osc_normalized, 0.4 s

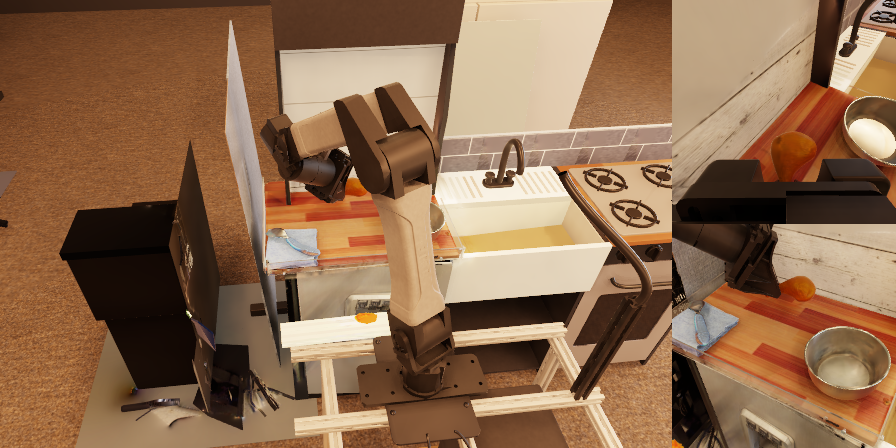R 408 85 63, 55 -60 -58, -78 -62 -8, 15. Camera -415 188 711, 75 -9 -66, -12 -99 0

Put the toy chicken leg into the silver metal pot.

[-0.005, -0.004, -0.003, 0.005, -0.002, 0.000, 1.00]
